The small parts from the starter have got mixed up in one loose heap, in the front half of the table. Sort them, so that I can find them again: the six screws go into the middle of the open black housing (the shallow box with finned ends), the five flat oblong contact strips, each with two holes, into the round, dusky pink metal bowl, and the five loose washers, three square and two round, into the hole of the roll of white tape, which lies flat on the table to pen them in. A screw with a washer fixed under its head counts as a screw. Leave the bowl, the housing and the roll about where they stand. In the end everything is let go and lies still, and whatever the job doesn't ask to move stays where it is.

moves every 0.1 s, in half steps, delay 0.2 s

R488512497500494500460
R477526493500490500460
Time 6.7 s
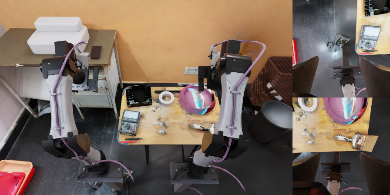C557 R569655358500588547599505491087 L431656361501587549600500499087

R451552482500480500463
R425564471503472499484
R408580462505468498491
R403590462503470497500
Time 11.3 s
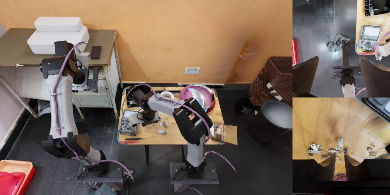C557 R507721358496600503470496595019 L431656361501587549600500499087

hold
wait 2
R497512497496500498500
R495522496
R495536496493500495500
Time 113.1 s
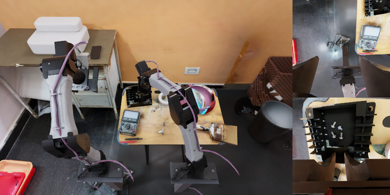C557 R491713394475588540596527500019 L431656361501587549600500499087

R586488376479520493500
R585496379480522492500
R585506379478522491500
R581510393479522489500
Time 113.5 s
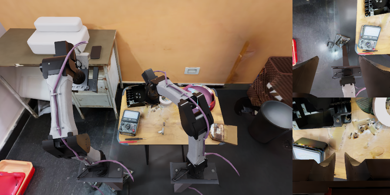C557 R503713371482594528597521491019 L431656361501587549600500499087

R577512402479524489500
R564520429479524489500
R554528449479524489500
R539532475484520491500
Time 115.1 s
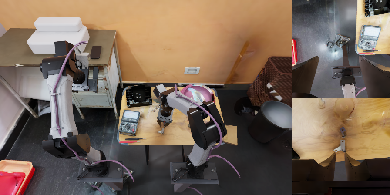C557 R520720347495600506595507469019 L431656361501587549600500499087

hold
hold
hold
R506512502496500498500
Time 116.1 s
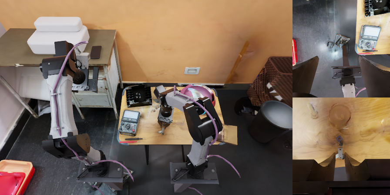C557 R522726348499600502594502467019 L431656361501587549600500499087

R500508500
R501506498
R501506498
R501506498
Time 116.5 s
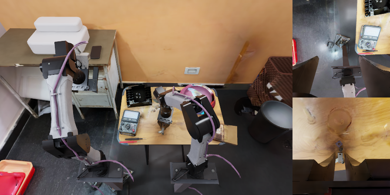C557 R522728348499600500594501467019 L431656361501587549600500499087

R501506498
R501506498
R501504498
R501504498
R501504498
R501504498
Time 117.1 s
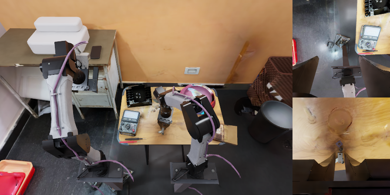C557 R522728348499600500595501468019 L431656361501587549600500499087

R501504498
R501504498
R501504498498500499481
R501504498498500499481
R496504498500500500492
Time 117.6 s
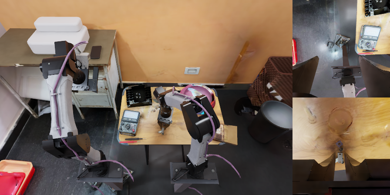C557 R522728348499600500595501469014 L431656361501587549600500499087

R496504498498500499492
R498504499498500499492
R498504499
R496504498
R496504498
R498504499
R498504499
R496504498
R498504499
R498504499
R498504499
R498504499
R498504499
R496504498
R498504499
R494490504506502502492
R492476508510502506492
R488454514518502510492
R485432522526502515492
R514418540522506514492
R543416553515508511492
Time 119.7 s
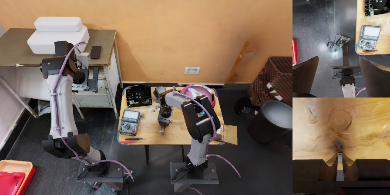C557 R522727349498600502595502469009 L431656361501587549600500499087

R585428572506514507492
R605434587507514505492
R618444592505514504492
R623454585501512503492
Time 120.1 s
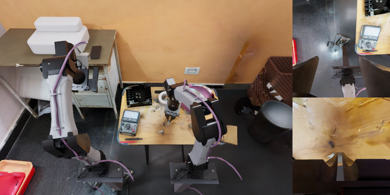C557 R533718357497600507592506461009 L431656361501587549600500499087

R621458589500512504492
R621462594503512503492
R618470601503512503492
R616476600501512503492
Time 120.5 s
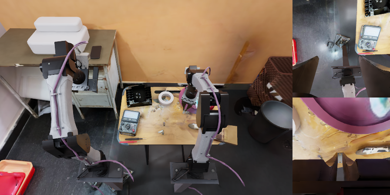C557 R556713371499600504586503449009 L431656361501587549600500499087

R596506587502514501492
R578534573504516500492
R537552541500516500492
R515558521498518499492
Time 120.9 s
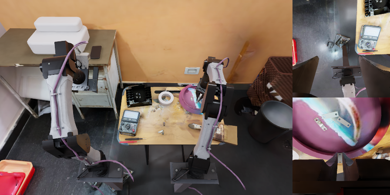C557 R576715385499600501580502441009 L431656361501587549600500499087

R501540513501516498492
R496530505501516498492
R496514500500512500492
R496504498500508500492
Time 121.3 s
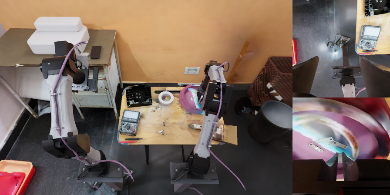C557 R579725389499600500577501436009 L431656361501587549600500499087

R496496500500506500492
R497494501500506500492
R497492503500506500492
R497492503501506498492
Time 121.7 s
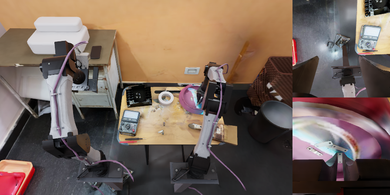C557 R579727389499600500576501434009 L431656361501587549600500499087

R498492504
R498492504
R497492501
R498492504
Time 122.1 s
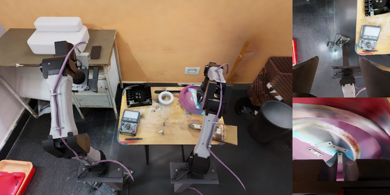C557 R579727389499600499574500433009 L431656361501587549600500499087

R498492504
R501492503
R501492503
R501492503502500501514
R501490503504500502510
R500462506510498498508
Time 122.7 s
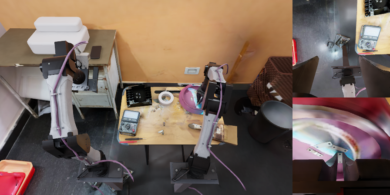C557 R579727389500600499573500432010 L431656361501587549600500499087

R499436508517498496500
R490400498524498495500
R481374483528500494500
R447406454519504497500
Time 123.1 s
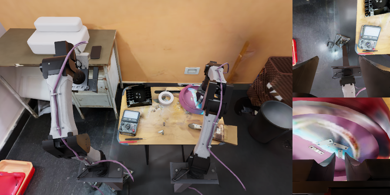C557 R579723389501600503573502432019 L431656361501587549600500499087

R416452435506506500500
R387490418496512505500
R378504413493520506500
R378508408496526505500
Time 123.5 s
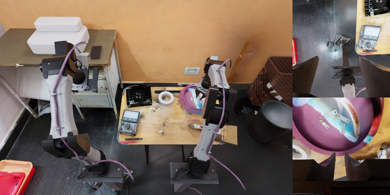C557 R571708382503599513573507432019 L431656361501587549600500499087

R381510412498530504500
R382520410498532506500
R383530411496534505500
R386534409496534505500
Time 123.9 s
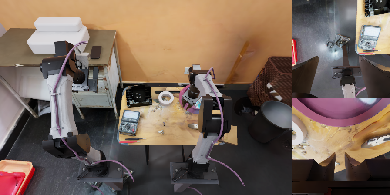C557 R550709366501600509567506426019 L431656361501587549600500499087

R387534412496536505500
R399532419494536504500
R409530428494538504500
R432538444494538504500
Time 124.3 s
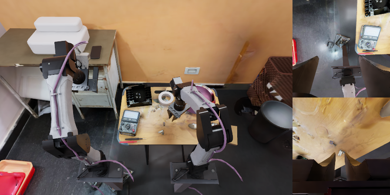C557 R530714351500600507559505419019 L431656361501587549600500499087

R449544455495538507500
R471542471494530504500
R483538478494522504500
R491526485497512503500
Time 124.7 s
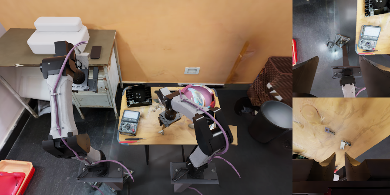C557 R519720343500600505545505411019 L431656361501587549600500499087

R494520482493506501500
R496514483493502501500
R496512483495500502500
R496512483495500502500
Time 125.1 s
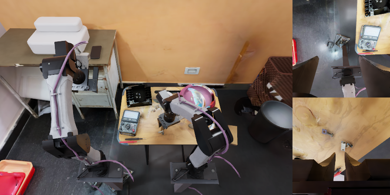C557 R517722343500600506539505408019 L431656361501587549600500499087

R496514483495498502500
R496510488
R497506492
R498504495
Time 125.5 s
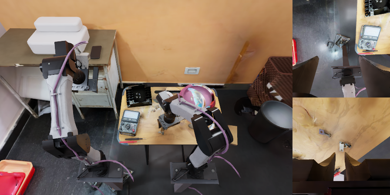C557 R517723341499600505539504408019 L431656361501587549600500499087

R499502497
hold
hold
hold
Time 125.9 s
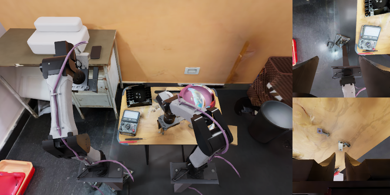C557 R517723341499600504539504408019 L431656361501587549600500499087

R493502495
R484502491
R486510492496502498500
R493518497495504496500
R499524502493504495500
R499524502495502496500
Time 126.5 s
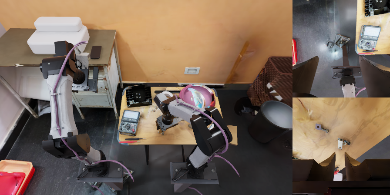C557 R515724340499600503540503408019 L431656361501587549600500499087

R501520503495502496500
R501518503497502497500
R501512503
R501506503
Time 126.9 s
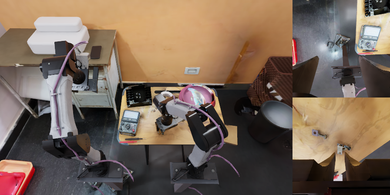C557 R515728339501600500540499408019 L431656361501587549600500499087

R502506501
R502506501
R502506501
R502506501
R502506501
R504506500
R504504502
R504506500
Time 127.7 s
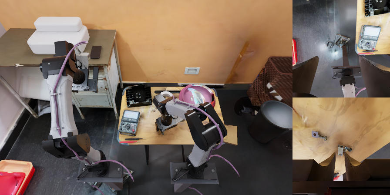C557 R514728340501600499539499408019 L431656361501587549600500499087

R503506499
R503504499
R504506500
R504506500499500497481
R504504500499500497481
R506504496498500495492
R505504498498500495491
R505504498498500495491
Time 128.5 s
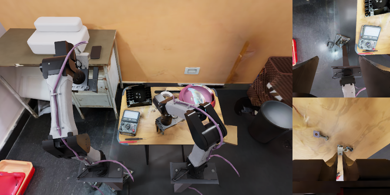C557 R514728340500600500539500408009 L431656361501587549600500499087

R505504498
R505504498
R505504498
R505504498
R505504498
R505504498
R506504496
R505504498
R505504498
R506504496
R505504498
R506504496
R505504498
R502490501504500500491
R500476504509500504491
R495456511516500509491
R490434518524500516491
R515420543522488514491
R546422562514478508491
R584432591510458502491
R606440609511440500491
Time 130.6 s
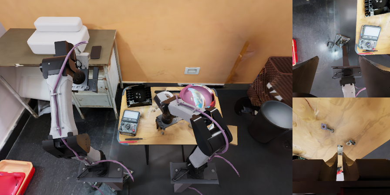C557 R515723343497600506539507408009 L431656361501587549600500499087

R622450607508426497491
R626452602507416494491
R628452605509412495491
R629454606510412496491
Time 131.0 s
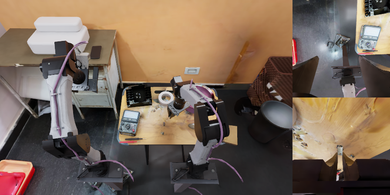C557 R534716360497600505556506417009 L431656361501587549600500499087

R637462604510414496491
R640466601509414493491
R623496585509414493491
R606522572510416491491
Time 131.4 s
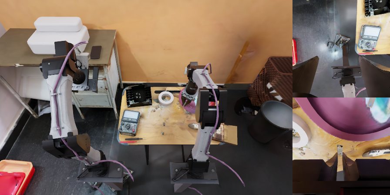C557 R555713378498600505582505443009 L431656361501587549600500499087

R567546541506416490491
R539556525507420488491
R522542509506438492491
R516532494500456494492
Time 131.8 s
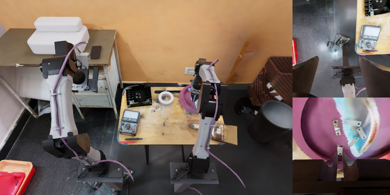C557 R570721389498600507597503478009 L431656361501587549600500499087

R508514497500472496491
R505500498499482497492
R504492502501488498492
R503490503503492499491
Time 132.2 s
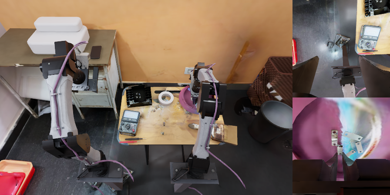C557 R572727389500600507600501497009 L431656361501587549600500499087

R503490503503494499492
R501490503503494499492
R501490503
R501490503
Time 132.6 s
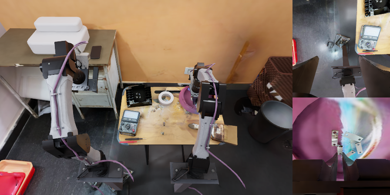C557 R572727389500600507600500500009 L431656361501587549600500499087

R501490503
R501490503
R501490503
R501490503
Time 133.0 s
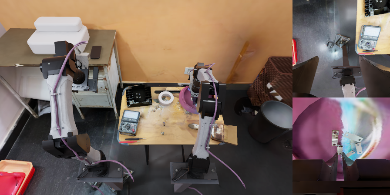C557 R572727389500600507600500502009 L431656361501587549600500499087

R499490502
R499490502503500499514
R501488503503500499511
R500462504509500499508
R500436506518500499500
R492402494525500497500
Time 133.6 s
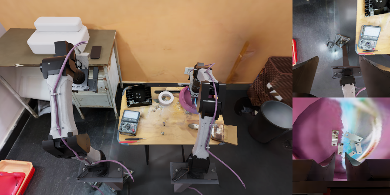C557 R572727389500600507600500502020 L431656361501587549600500499087

R481388479528500496500
R446420452516488498500
R416460431503478497500
R390500409493458497500
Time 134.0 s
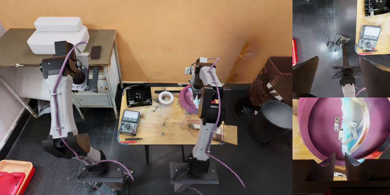C557 R571711388502598521600497503020 L431656361501587549600500499087

R382518397487444495500
R383524395489436495500
R385528401492432494500
R388532399490430494500
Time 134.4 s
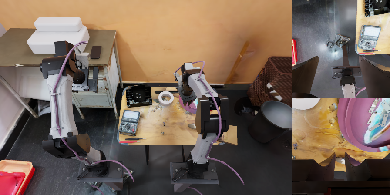C557 R551708373499598518596496528020 L431656361501587549600500499087

R387536397490430494500
R396536405490430494500
R407534412490432494500
R429538432490432494500
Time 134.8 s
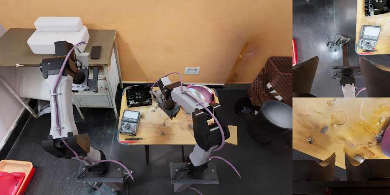C557 R530712356495599512576496565020 L431656361501587549600500499087

R444544447490432494500
R470548468489448495500
R489552480489464495500
R501544487489482495500
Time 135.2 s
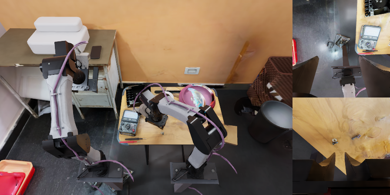C557 R517717346495600508547496588020 L431656361501587549600500499087

R501532487489490495500
R498522488491494496500
R498522490492496499500
R499522491492498499500
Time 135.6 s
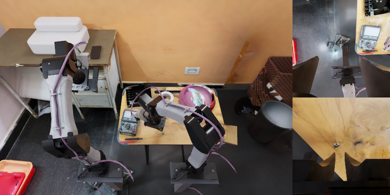C557 R516720345496600506537496593020 L431656361501587549600500499087

R499522491492498499500
R500518489492500499500
R499510493
R499504497
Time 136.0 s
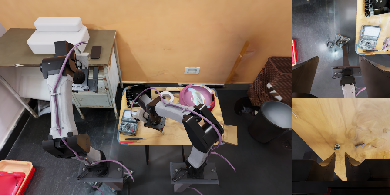C557 R516722345496600504536497593020 L431656361501587549600500499087

hold
hold
hold
hold
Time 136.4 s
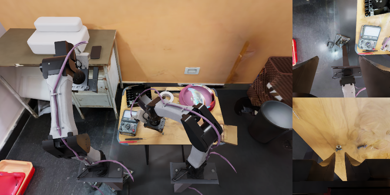C557 R516723344496600503536499593020 L431656361501587549600500499087

hold
R498520499495500496500
R497538497492500492500
R497538497492500492500
R497526497493500495500
R496510498
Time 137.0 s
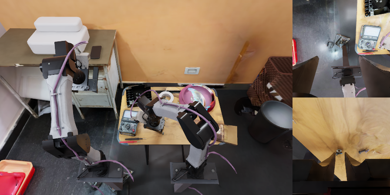C557 R516727344498600500536501593020 L431656361501587549600500499087

R496504498
R496504498
R496504498
R496504498
R496504498
R496504498
R496504498
R496504498
R496504498
R496504498
R496504498
R496504498
R496504498500500500480
R496504498500500500480
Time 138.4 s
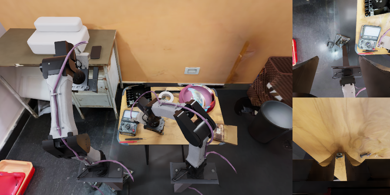C557 R516728344500600498536502593020 L431656361501587549600500499087

R495504496498500499491
R495504496498500499491
R497504497498500499491
R494494500501500503491
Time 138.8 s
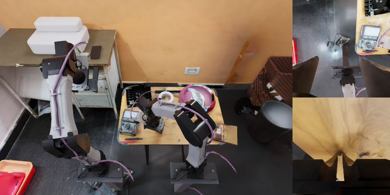C557 R516728344500600499535501593010 L431656361501587549600500499087

R493486501504500506491
R489470506509500510491
R485456509514500512491
R487456510514500512491
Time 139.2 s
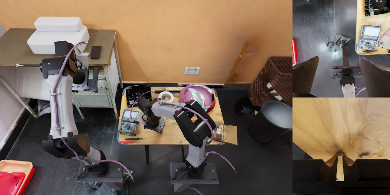C557 R516728344500600499535501594010 L431656361501587549600500499087

R490464509513502510491
R495474507508502506491
R498480506507502505491
R498480506508502506491
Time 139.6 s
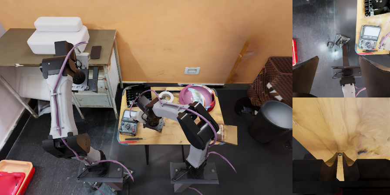C557 R514726345496600502535499594010 L431656361501587549600500499087

R498480506508502506491
R498482506507502505491
R498488506
R499496502
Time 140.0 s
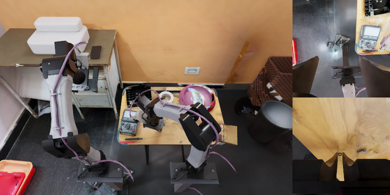C557 R514724345494600504535498594010 L431656361501587549600500499087

hold
hold
hold
hold
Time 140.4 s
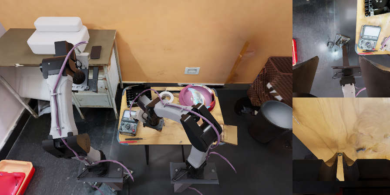C557 R514723345494600505536498593010 L431656361501587549600500499087

hold
R506494522502508501491
R510490543502514501491
R518480588504528502491
R528476626503540503491
R538480648499546502491
R542480656499546502491
R540484659499544502491
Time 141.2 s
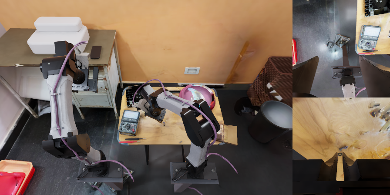C557 R517718359492599510550496587010 L431656361501587549600500499087

R540488659500544504491
R540506649500546504491
R539520635500548506491
R527552587498548506491
